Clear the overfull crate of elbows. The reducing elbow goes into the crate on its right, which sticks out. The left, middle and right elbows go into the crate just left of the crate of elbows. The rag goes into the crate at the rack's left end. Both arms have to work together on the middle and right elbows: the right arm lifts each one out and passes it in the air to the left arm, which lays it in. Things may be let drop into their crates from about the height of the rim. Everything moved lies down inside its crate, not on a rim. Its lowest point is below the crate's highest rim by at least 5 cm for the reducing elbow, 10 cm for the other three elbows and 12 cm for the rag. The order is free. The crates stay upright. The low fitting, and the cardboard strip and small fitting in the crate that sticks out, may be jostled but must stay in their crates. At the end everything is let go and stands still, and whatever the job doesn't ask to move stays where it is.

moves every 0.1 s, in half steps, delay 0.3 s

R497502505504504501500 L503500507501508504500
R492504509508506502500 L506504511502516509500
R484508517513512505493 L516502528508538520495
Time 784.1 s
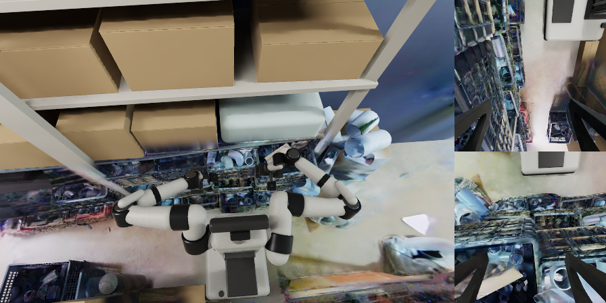C562 R550792369498600499400498499089e615730314 L459802362499600503505503400089e409715305

R479510522517516506493 L523500544512554529495
R475514529521522507488e501492494 L531494556515568534493e541472556
R470516533525524507493e501496496 L531492564518574539500e545464555
R467514540531526509489 L529490566520576541494
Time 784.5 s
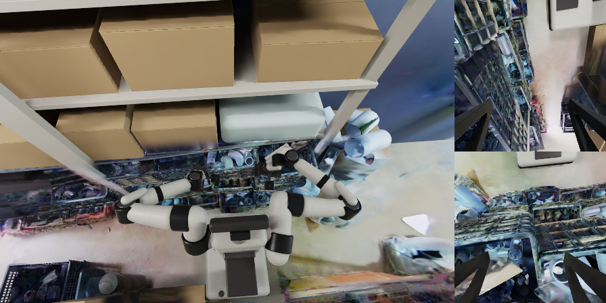C562 R547793373496600508400496506082e615730313 L462802366487599509482507402084e412713309

R462512545534528511493 L532490562518574539500
R463508547535528510495 L529496555516574540494
R460496561539530510500 L527496557517574543500
R457504546534526511494 L529494557518574541493
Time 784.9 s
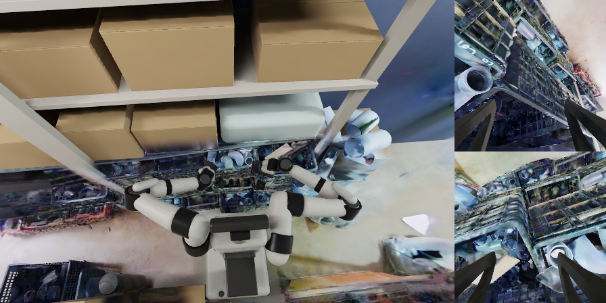C562 R541799379494596526404488525067e614730313 L468800378472590533433507426077e420708319

R457510536530524511494 L532494558518576541495
R465510529525522509495 L532496558517570536494
R468512524518518510500e476544517 L531498554515564534500
R480512518513514507500e481516521 L523498538509546523500
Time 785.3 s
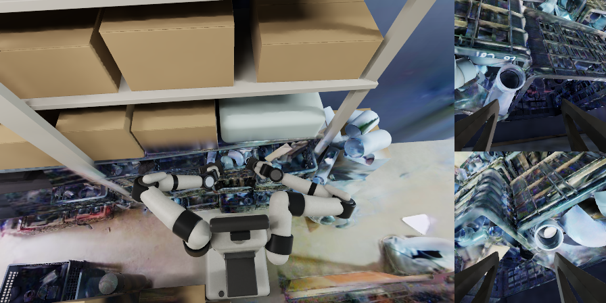C562 R534799391498584554412473539060e611738316 L474799391472573562404485474068e428704325

R487498522514508503500 L513500523505528515500
R491486521512504503500 L504502511503514507500
R495496505 L500508502
L497508497
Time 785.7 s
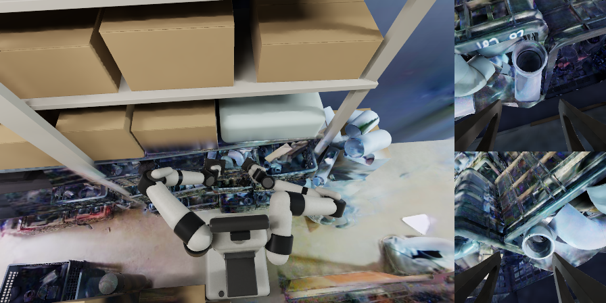C562 R530802394500580561417466544059e608744318 L478798399481565574404472500066e432702328

L496506499
L496506499
L496506499
L497506497
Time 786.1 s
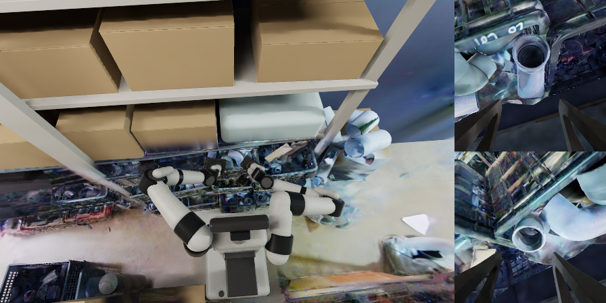C562 R530801395500579561417466544059e607745318 L479798399482565574404472501066e433701328

L500504498
hold
hold
hold
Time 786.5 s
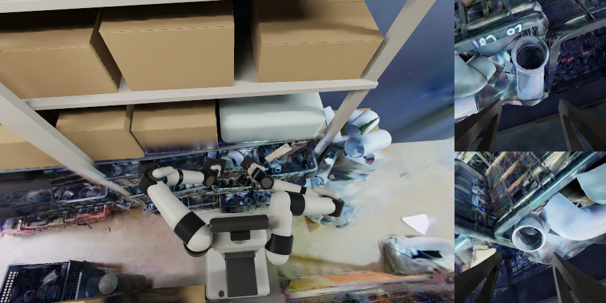C562 R530801395500579561417465544059e607745319 L478798399482565574404471501066e433702328

R499504504 L499506504
R498510508 L498512510498498502500
R497518516 L493522521
R495526522e488500518 L493534525
R495528522e488498520 L494538529
R495520523498500502500 L496536528
R495514525 L500530529
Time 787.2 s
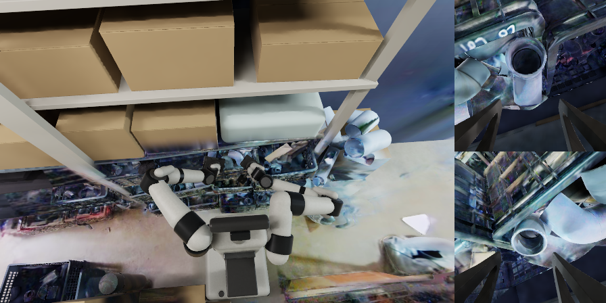C562 R530806397500579561417466545059e606747320 L476802403480565574405470501066e434704330

R498522520 L500528529
R493518513 L501522523
R494514511 L503516515
R495508503500498500460 L507508508498500500460
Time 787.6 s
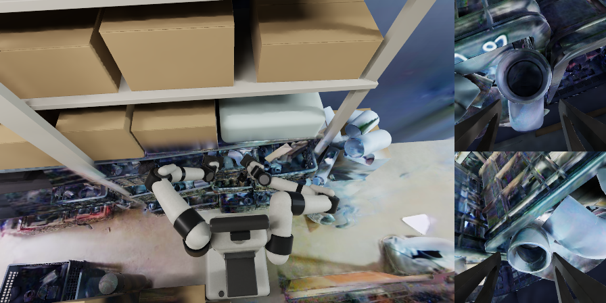C562 R530810402501579561418466546059e604748322 L474809409480565573405470501066e436709334

R496504499500498500460 L505502503498500500460
R497502497498498500460e499492504 L504500501500500498460
R496502499498498500460e499492504 L498500502500498500460
R497504497498498502460 L498500502500498500460
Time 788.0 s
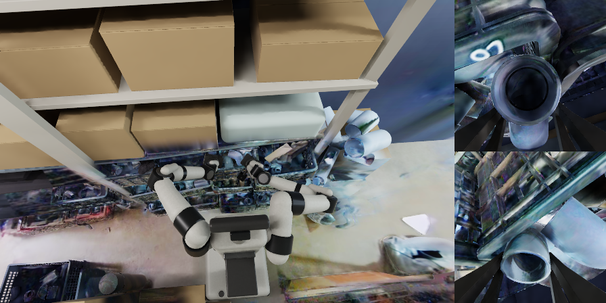C562 R530811403500579561418465545048e603749323 L475810410481566573405469502047e436711335

L498500502500498500460
R499490494500500502490 L500488498507498495490
R502476490502500502490 L501476494512498490490
R507454485504498501490 L501454484524498483490
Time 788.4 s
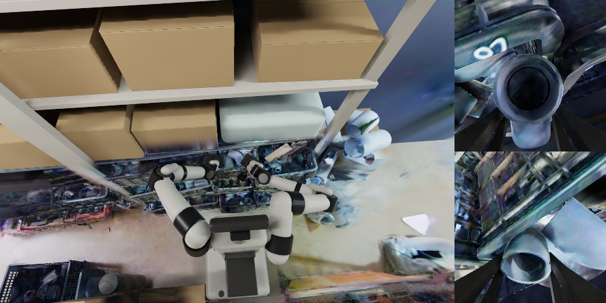C562 R530811403500579561417466545048e603748323 L475810411481565573405470502047e436711334

R516444481506500499490 L495440476533496480490
R512434464516490503490 L463442482540494474490
R508436444523480509490e536410455 L437446497546494469490
R497450428534470511490e532414446 L403476504535494473490
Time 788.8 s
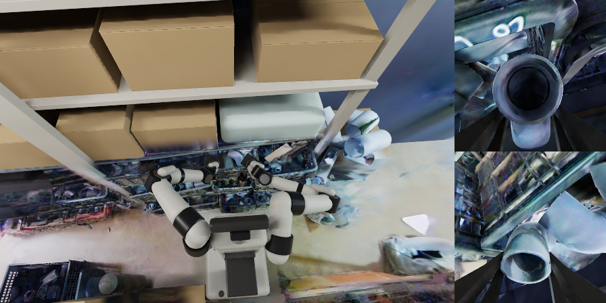C562 R530804400498578563417463543048e606742320 L476804408487556582402481498047e432711331

R491454428544464514490 L394508500519496479490e447536454
R468472430548460516490 L392522507500496492490e458518458
R456496429545460518490 L399528511486498499490
R447510433545460518490 L426522511485500503490
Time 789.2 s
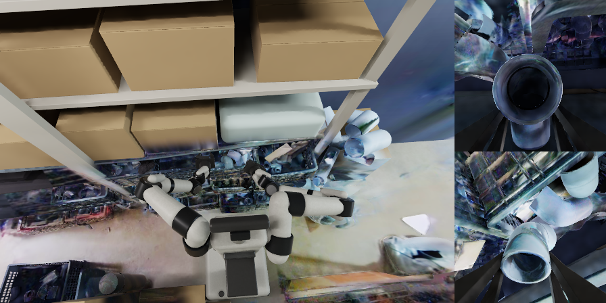C562 R527792386474555579416447509048e611732312 L459797409494537593400501493047e423713323

R442512438547460518490e484554515 L450510512491500502490
R438512444543464519490e476558526 L481506504
R438500454541464517490 L493496503
R454486476532476515490 L498496502
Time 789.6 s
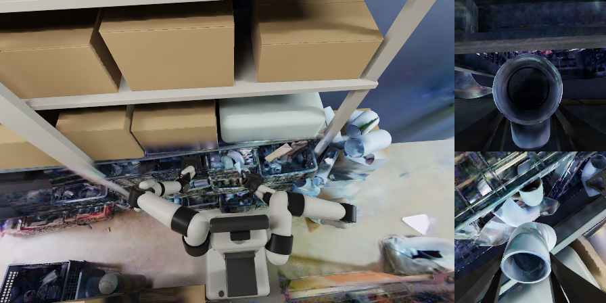C562 R517795371446525580426441468048e611738309 L447802410494544589400500493047e419714319

R470498479518484510490 L498496502
R488500491509494504490 L500496502
R494496499e494498509 L500496502
R500494502e496492509
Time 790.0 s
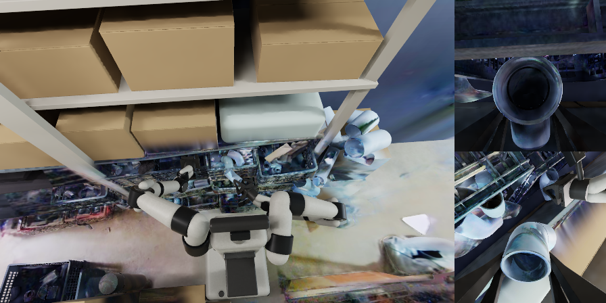C562 R510795366433506574437443447048e608745312 L446802410494544589400500493047e419714319

R501496504
R503496507
R503500505
R501500504
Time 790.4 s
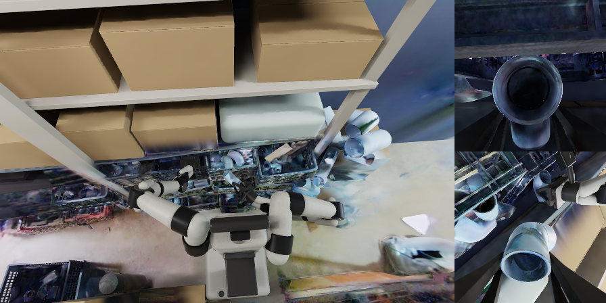C562 R509794365432504573438444445048e607746313 L446802410493545589400500493047e419714319

hold
hold
hold
hold
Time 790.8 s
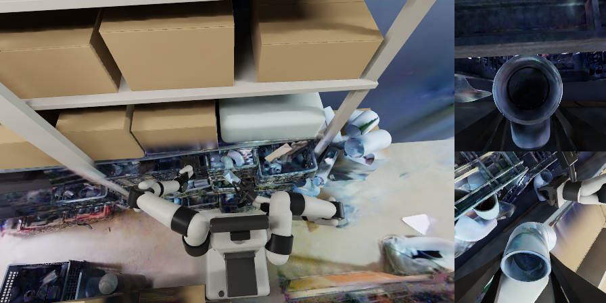C562 R509794365432504573438444445048e607746313 L446802410493544589400500493047e419714319

hold
L498498498500500500521
L499496494500500500521
L500496492500500500520
L504500489
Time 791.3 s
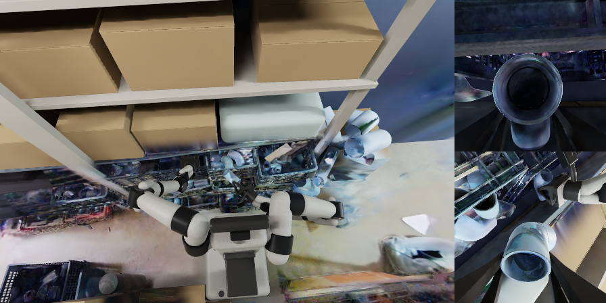C562 R509794365432503573438444445048e607746313 L446802410493544589400500493047e419714319

L505494478
L504490464
L505474431
L501458408
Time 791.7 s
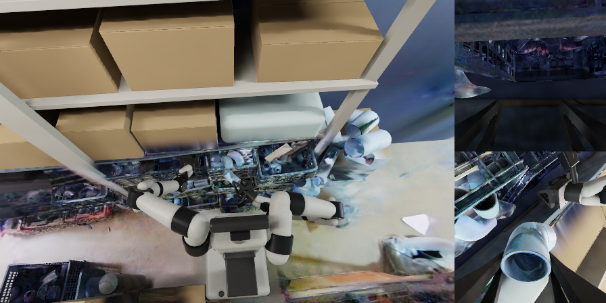C562 R509794365432503573438444445048e607746313 L446800409494544590400501493066e418711316

L515448395491500494500
L526442397482500488500e478444385
L557446418461502473500e485450388
L577460435443504459500
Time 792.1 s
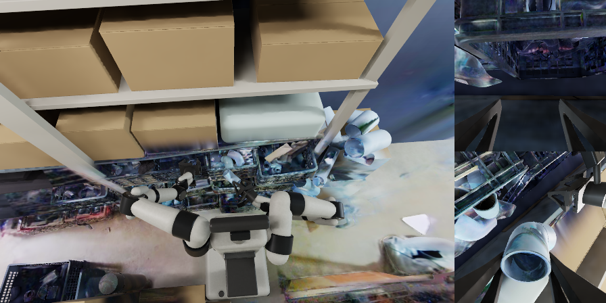C562 R509794365432503573438444445048e607746313 L449794392496547588400502494066e416704306

L592464464437506452500
L598476474433508449500
L599486476429510448500
L597492478429510450500
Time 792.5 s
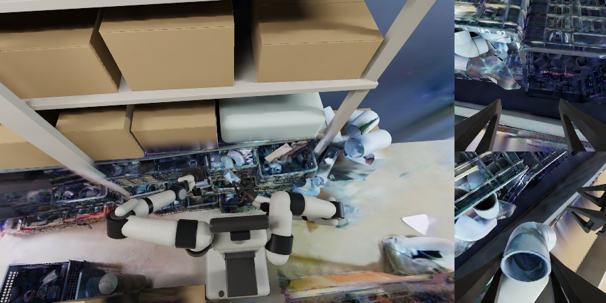C562 R509794365432503573438444445048e607746313 L463785378514575565404525492066e414696293

L593498475434510455500
L586504473439510460500
L560508480456506474500
L537512488473504484500
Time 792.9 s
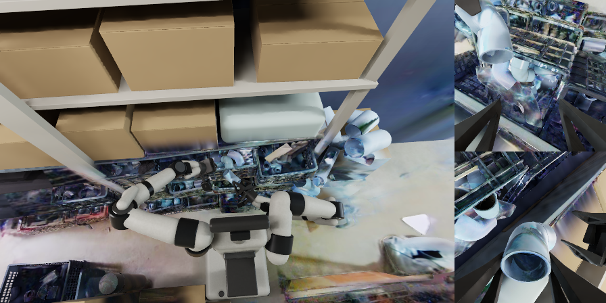C562 R509794365432503573438444445048e607746313 L485779375551584519419554477066e416696303

L517512487487504495500
L503512495
L499510494
L501510494
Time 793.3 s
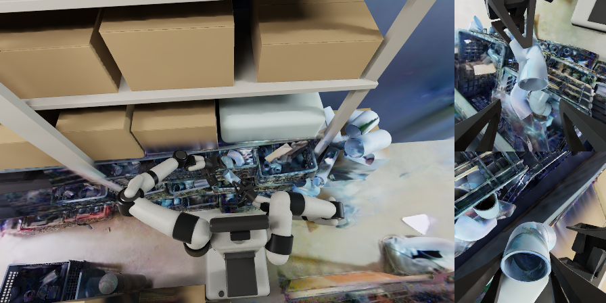C562 R509794365432503573438444445048e607746313 L492779373560580505425559470066e417700311

L501510494
L501508496
L498506498
L498504498
